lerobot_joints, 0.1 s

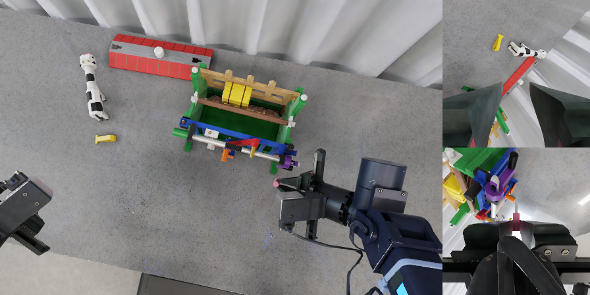R joints 1 109 64 -25 -43 -99, 384 -127 186, 23 69 -68, -89 -13 -43, 10. L joints 12 60 37 -26 0 57, 290 316 259, 65 13 -75, 51 66 55, 32. Camera 311 -16 768, 21 3 -98, 18 -98 1
{"right_j1.pos": 1.4, "right_j2.pos": 109.0, "right_j3.pos": 63.5, "right_j4.pos": -24.9, "right_j5.pos": -43.4, "right_j6.pos": -99.0, "right_grip.pos": 12, "left_j1.pos": 11.7, "left_j2.pos": 59.8, "left_j3.pos": 37.1, "left_j4.pos": -25.9, "left_j5.pos": 0.3, "left_j6.pos": 57.4, "left_grip.pos": 38}

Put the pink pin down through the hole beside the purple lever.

{"right_j1.pos": -3.9, "right_j2.pos": 112.3, "right_j3.pos": 70.7, "right_j4.pos": -32.4, "right_j5.pos": -54.3, "right_j6.pos": -84.6, "right_grip.pos": 0, "left_j1.pos": 11.7, "left_j2.pos": 59.8, "left_j3.pos": 37.1, "left_j4.pos": -25.9, "left_j5.pos": 0.3, "left_j6.pos": 57.4, "left_grip.pos": 38}
